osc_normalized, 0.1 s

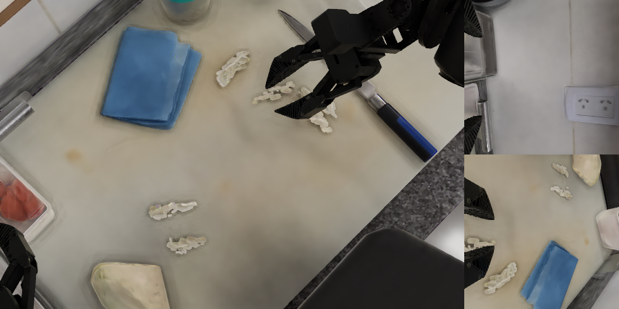R 351 -224 62, 30 65 -70, 91 -41 0, 37. L 487 232 195, 96 -13 -24, -13 -99 -1, 95. Camera 170 41 1065, 16 -15 -98, -69 -72 0

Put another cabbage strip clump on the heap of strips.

[0.003, -0.070, 0.002, 0.006, 0.001, 0.005, 0.14, 0.000, 0.000, 0.000, 0.000, 0.000, 0.000, -1.00]
